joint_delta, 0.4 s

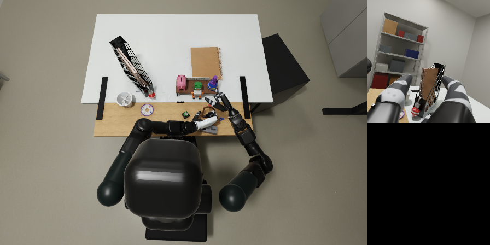R joints -32 -43 28 -8 35 -3 0, 466 -144 306, 29 92 27, 91 -35 22, 41, tips 9 40 211, 14 95 203, -3 55 138, -25 64 135, -47 75 136. L joints -68 0 -92 24 114 -3 -12, 466 -185 49, 79 -17 -59, -23 -97 -2, 87, tips 3 23 172, 12 154 184, 25 88 133, 47 96 126, 69 107 120. Camera 31 -35 1120, 32 0 -95, 4 -100 1

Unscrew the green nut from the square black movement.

R317454591654361440694509 L496503502494498497498508t500499499
